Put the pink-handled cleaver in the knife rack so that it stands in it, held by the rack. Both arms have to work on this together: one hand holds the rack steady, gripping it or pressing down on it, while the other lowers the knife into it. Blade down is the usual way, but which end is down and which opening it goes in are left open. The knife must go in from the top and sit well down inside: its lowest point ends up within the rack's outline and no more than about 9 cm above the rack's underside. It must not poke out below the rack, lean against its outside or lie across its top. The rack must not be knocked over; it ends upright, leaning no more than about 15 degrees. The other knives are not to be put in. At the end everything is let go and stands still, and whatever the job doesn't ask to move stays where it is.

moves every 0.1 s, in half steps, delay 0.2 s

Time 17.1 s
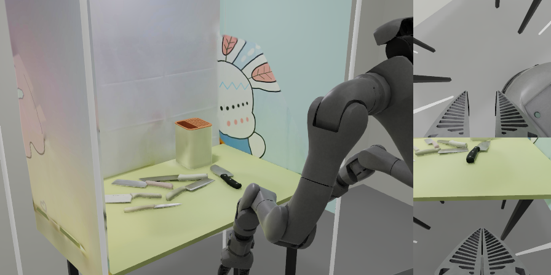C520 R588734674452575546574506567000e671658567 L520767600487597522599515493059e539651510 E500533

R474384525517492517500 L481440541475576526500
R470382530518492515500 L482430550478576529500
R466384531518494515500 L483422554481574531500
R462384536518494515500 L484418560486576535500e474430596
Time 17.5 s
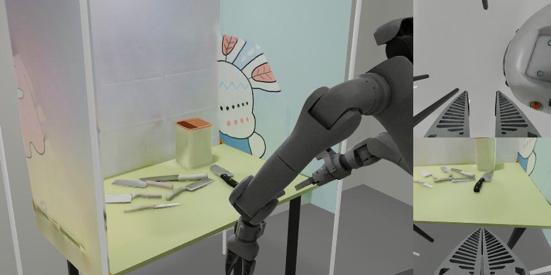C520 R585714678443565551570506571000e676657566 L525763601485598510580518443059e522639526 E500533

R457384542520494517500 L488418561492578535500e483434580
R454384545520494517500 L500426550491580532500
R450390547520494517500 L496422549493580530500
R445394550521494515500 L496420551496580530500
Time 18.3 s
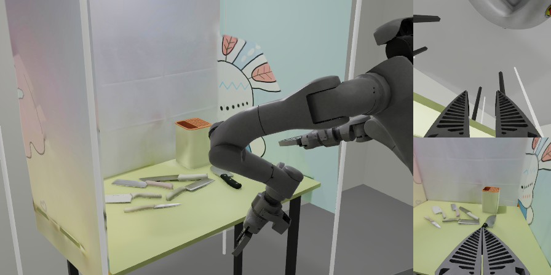C520 R568672695428538559563501577000e672660577 L525736613459587527466513407059e512608555 E500533

R487490512 L451394589482566521500
R493494505 L434402601477548518500
R497496500 L416416609483506504500
R497496500 L411430608487470494500
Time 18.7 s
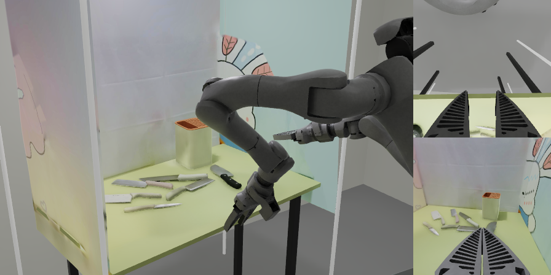C520 R564669699427535559563500578000e669661582 L520720623463586534424494435059e509583561 E500533

R497496500 L419448596494442485500
L429460581501428483500
L447476557504434485500
L462484542505444488500
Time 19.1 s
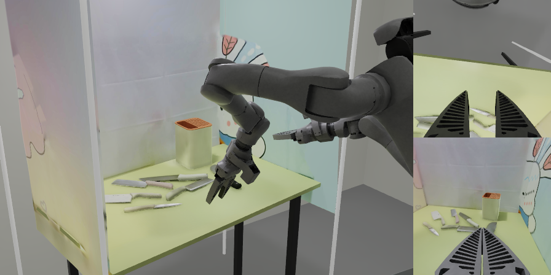C520 R564669699427534559563500578000e669661582 L506707642463590522437492423059e513571566 E500533

L475492523504462493500
L486496514501476496500e525498523
L495500503500488497500e518492515
L494492510
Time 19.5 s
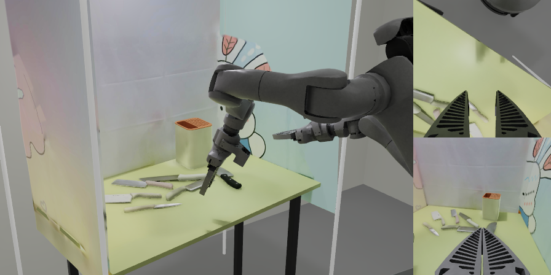C520 R564668699427534559563500578000e669661582 L497703651465593509472499404059e518575572 E500533

L496496505
hold
hold
B505499500
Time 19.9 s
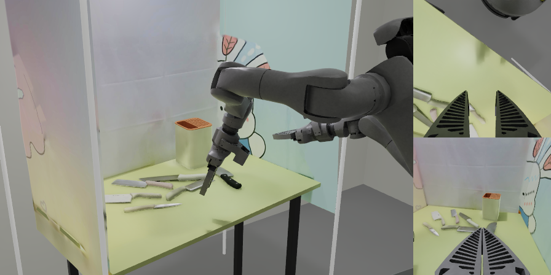C520 R563668699427534559563500578000e669661582 L497703652466593508475499403059e520574574 E500533

B510499500
B515498500
B519498500
B520497500
B521497500
B521497500
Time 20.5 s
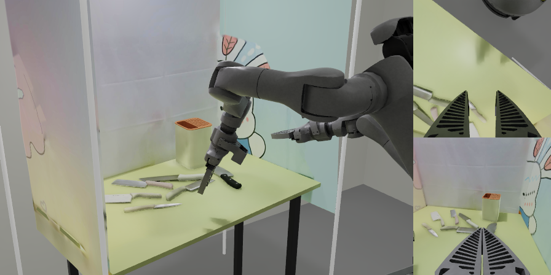C520 R562668701427534559563500578000e667661584 L495703654465593508476500403059e519574576 E500533

B521497500
B521497500
B521497500
B521497500
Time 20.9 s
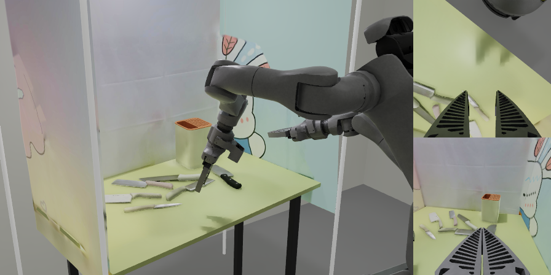C520 R559668704427534559563500578000e665661587 L493703658465593508476500403059e516574580 E500533

B521496500
B521496500
B521496500
B521497500
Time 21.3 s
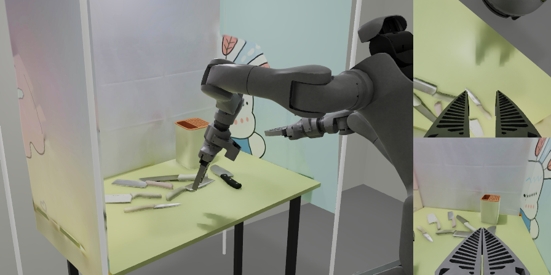C520 R556668709427534559563500578000e662661592 L490703662465593508476500403059e513574584 E500533

B522497500
B522497500
B522497500
B521497500
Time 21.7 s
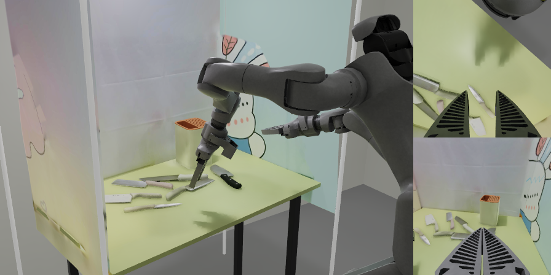C520 R554668713427534559563500578000e659661596 L487703666465593508476500403059e510574589 E500533

B521497500
B521496500
B521496500
B521496500
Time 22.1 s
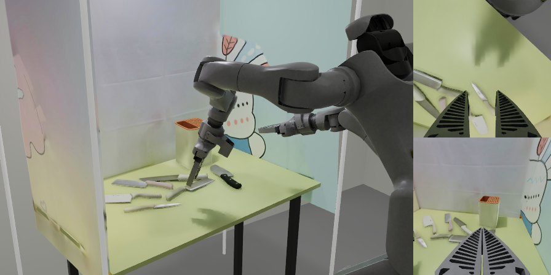C520 R551668717427534559563500578000e657661600 L484703670465593508476500403059e508574592 E500533

B521497500
B521497500
B521497500
B521497500
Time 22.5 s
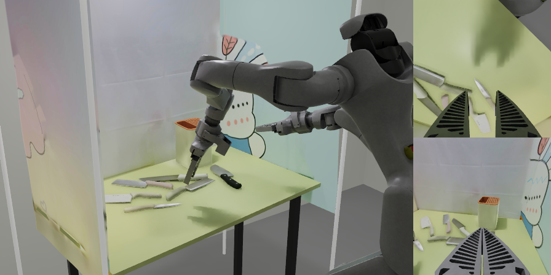C520 R549668721427534559563500578000e654661604 L482703674465593508476500403059e505574596 E500533

B521496500
B521496500
B522496500
B522497500
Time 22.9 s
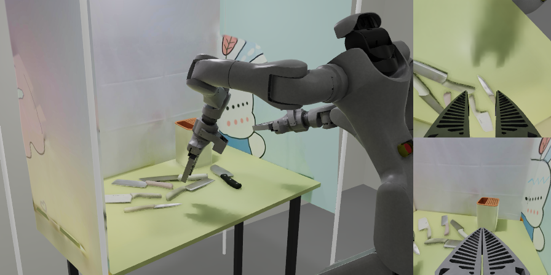C520 R545668725427534559563500578000e651661608 L479703679465593508476500403059e502574601 E500533

B522497500
B521497500
B521497500
B521497501
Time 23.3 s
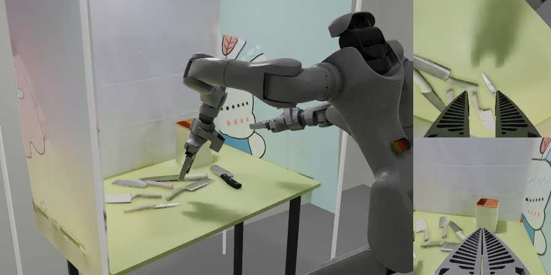C520 R543668729427534559563500578000e649661612 L476703682465593508476500403059e500574604 E500533

B521497500
B521497500
B521496500
B521496500
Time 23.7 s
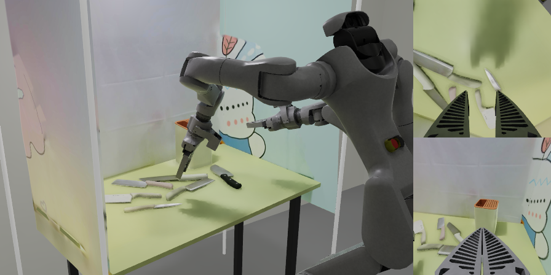C520 R540668733427534559563500578000e646661616 L474703686465593508476500403059e497574608 E500533

B521496500
B521497500
B521497500
B521497500
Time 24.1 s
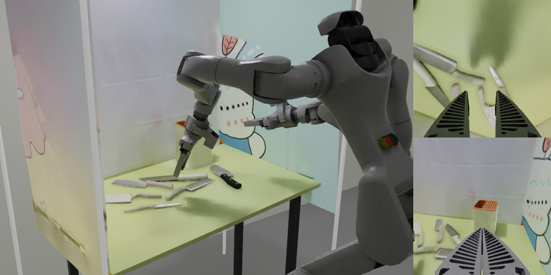C520 R537668738427534559563500578000e643661621 L471703691465593508476500403059e494574613 E500533

B521497500
B521496500
B522496500
B522496500
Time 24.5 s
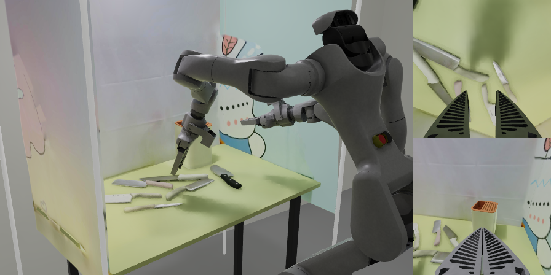C520 R534668742427534559563500578000e640661625 L468703695465593508476500403059e491574617 E500533

B522497500
B522497500
B521497500
B521497500
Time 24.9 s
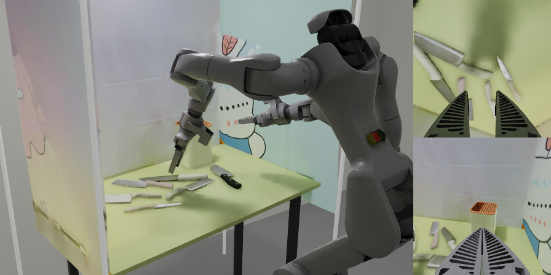C520 R532668746427534559563500578000e637661629 L465703699465593508476500403059e489574621 E500533

B521497500
B521497500
B521496500
B521496500
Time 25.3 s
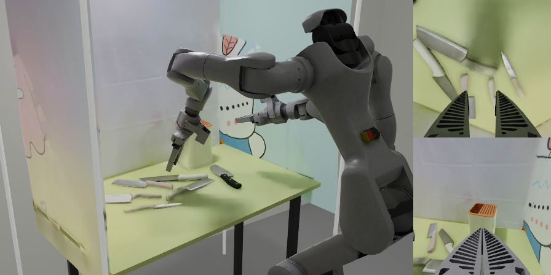C520 R529668750427534559563500578000e635661633 L462703703465593508476500403059e486574625 E500533

B521496500
B521497500
B521497500
B521497500
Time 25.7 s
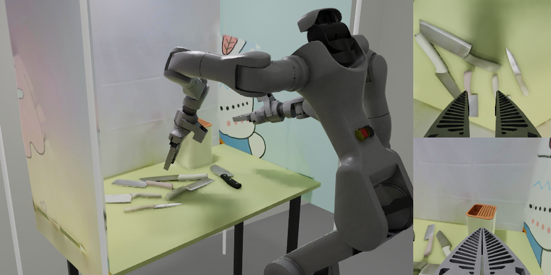C520 R526668754427534559563500578000e632661637 L460703707465593508476500403059e483574629 E500533

B521497500
B521497500
B522496500
B522496500
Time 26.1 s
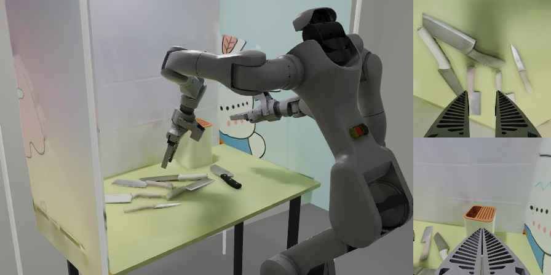C520 R524668758427534559563500578000e629661641 L457703711465593508476500403059e480574633 E500533

B522496500
B521497500
B521497500
B521497500
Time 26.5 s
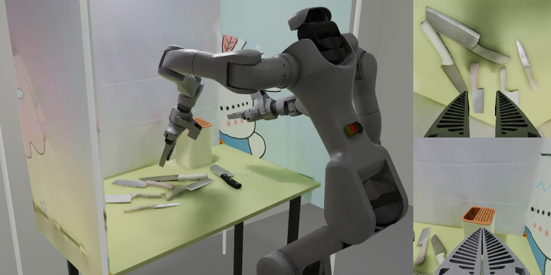C520 R521668762427534559563500578000e627661645 L455703715465593508476500403059e478574637 E500533

B521497500
B521496500
B521496500
B516497500
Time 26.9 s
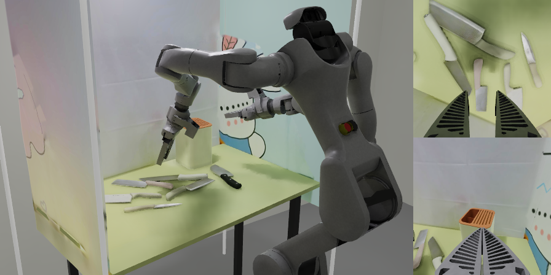C520 R518668766427534559563500578000e624661649 L451703719465593508476500403059e475574642 E500533

B511498500
B507498500
hold
hold
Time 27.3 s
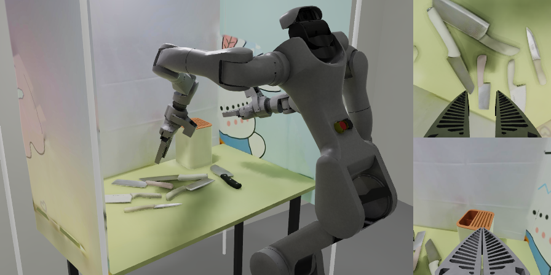C520 R516668769427534559563500578000e622661652 L449703723465593508476500403059e473574645 E500533

hold
hold
hold
L499516502500500500487
L497532503500502500487
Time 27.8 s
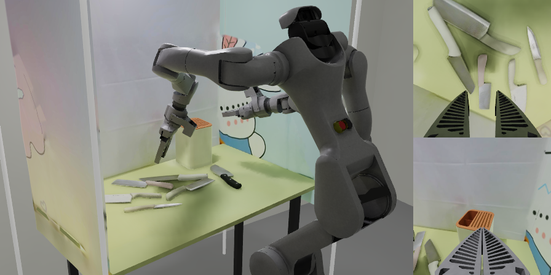C520 R516668770427534559563500578000e621661653 L449703723465593508476500403059e473574646 E500533

L499568502500504500493
L499594502
L503598497
L505588497
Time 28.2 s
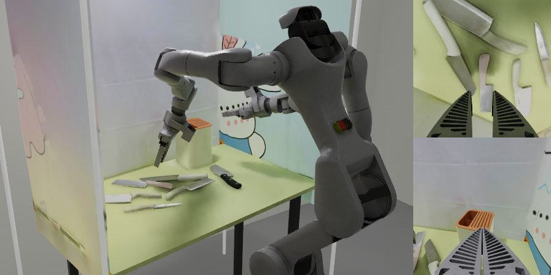C520 R516668770427534559563500578000e621661653 L447711725465593510475501403045e474579647 E500533

L508562496
L509542495
L505520497
L503510497
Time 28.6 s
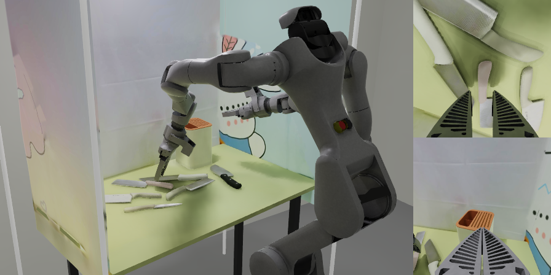C520 R516668770427534559563500578000e621661653 L447724725465593510475501403045e479589650 E500533

L501504498
L503504500
L503504500
L504502498
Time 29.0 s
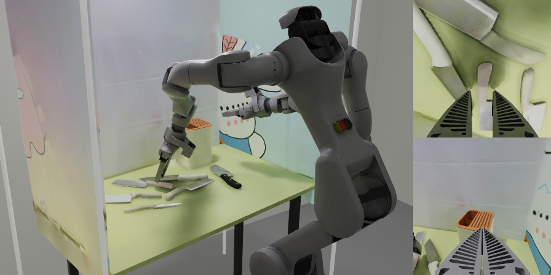C520 R516668770427534559563500578000e621661653 L448726725465593509475501403045e480591650 E500533

L501502498
hold
hold
hold
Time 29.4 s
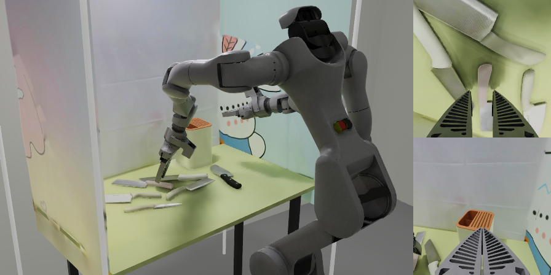C520 R516668770427534559563500578000e621661653 L448726725465593509474500403045e480591651 E500533

L498508499
L500518497
L503524497
L504528498
L503522500
L504516498
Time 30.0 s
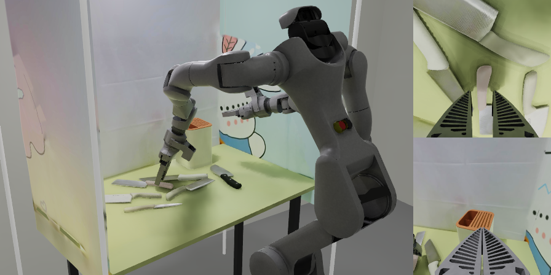C520 R516668770427534559563500578000e621661653 L448729724465593509475500403045e481593651 E500533

L503506500500502500460
L501502498500502500460
L502500501500502500474
L503500500500500500478
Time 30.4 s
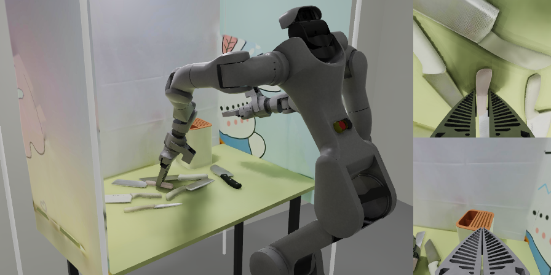C520 R516668770427534559563500578000e621661653 L448732724465593510474500403024e482595651 E500533

L503500500500500500478
L500500500500500500478
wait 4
R495502503 L498490499499502502490
R492502506 L497478497
R483502517 L497448503501498498490
R475502526 L496424507504490495490
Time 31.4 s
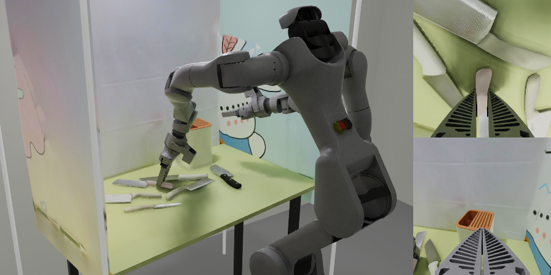C520 R515669770427534559562500578000e621661654 L449731724465593510472500404023e481594651 E500533

R463504537 L504396527515476482490
R457504545 L509378539523466472490
R456504549 L507370548528460466490
R456504552 L509372552529460462490
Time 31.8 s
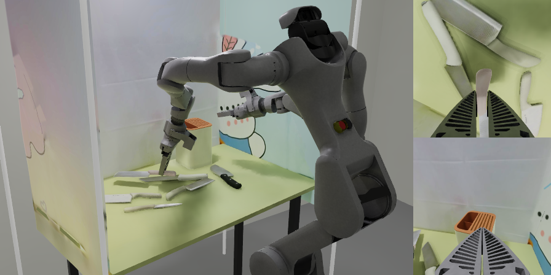C520 R509670775426535558562501578000e616661659 L451716727473596512483508402023e474584646 E500533

R456510552 L509374555531460460490
R455512551 L511374559532462462490
R460516545 L514378558531464460490
R465518539 L515378557531466460490
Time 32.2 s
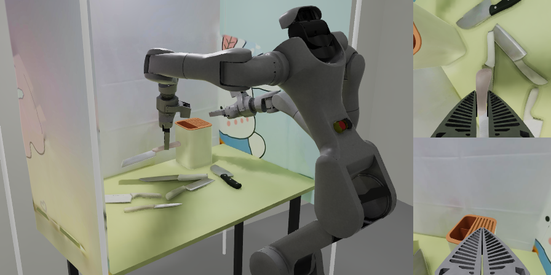C520 R500673784426535558562501578000e608661667 L456691738495596528514529405023e464574636 E500533

R474522531 L516380555529468462490e468506447
R479522525 L520384554528470461490e473516451
R489522517 L525398547525470458490
R494520510 L526394550526472459490
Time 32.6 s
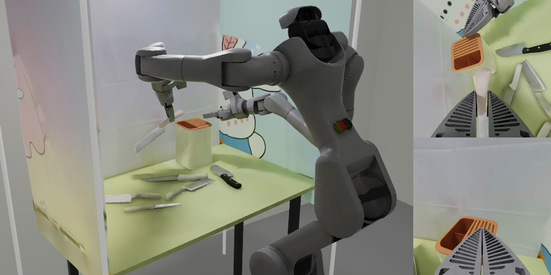C520 R494677790426534558562501578000e603660671 L461664752512586550544540420023e457572625 E500533

R498516506 L526388553526474459490
R500510503 L527390552525474458490
R500508503 L532394553523474457490
R500512503 L535396555523472454490
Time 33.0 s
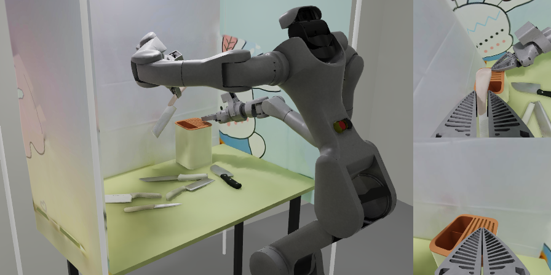C520 R492680792426534558562501578000e602659672 L467640763524568569570537439023e454575619 E500533

R500512500 L537428552520472451490e500564500
R500510500 L541462550516476450490e506580508
R502510501 L537532534505484460490
R503510500 L525568521502490473490
